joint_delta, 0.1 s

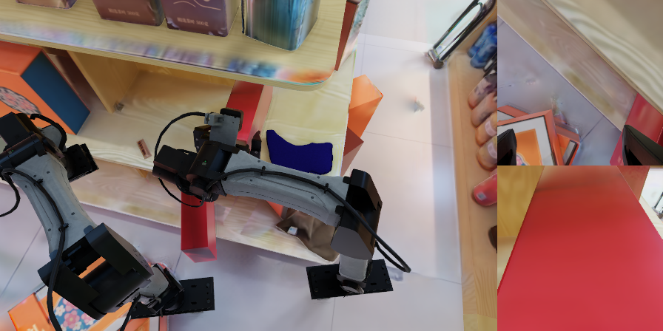R joints 64 105 100 -73 70 76, 303 27 532, 87 -35 -34, -36 -93 3, 97. L joints 36 84 78 -58 5 10, 291 424 452, 41 19 -89, 42 -91 0, 70. Camera -89 25 1103, 47 -3 -88, -10 -100 -2

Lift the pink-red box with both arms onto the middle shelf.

R558421424561477439501 L500500500500500500499
